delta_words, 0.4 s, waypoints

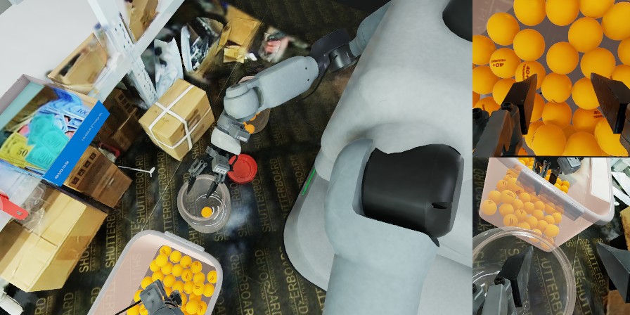R -113 732 210, -44 53 -72, -82 -57 8, 61. L -225 919 -79, -26 96 14, 82 14 55, 49. Camera 1009, 0 91 41, 100 0 0

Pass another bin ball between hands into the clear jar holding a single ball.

R tipaway 0 open 1 L right 26 down 11 away 10 tipaway 8 ccw 14 tipright 10 close 1
